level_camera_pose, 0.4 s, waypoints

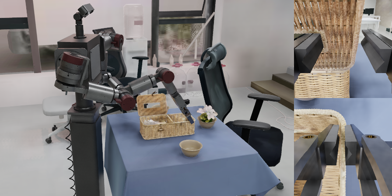R 253 764 1712, 50 85 14, 27 0 -96, 7. L -39 707 1785, 25 -3 -97, -97 0 -25, 48. Camera 857, 0 34 94, 100 0 0
R563691678550585514527500404007 L490677696525497403403500475048

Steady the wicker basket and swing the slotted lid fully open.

R563691678550586514526500404000 L490676698525497403403499475050
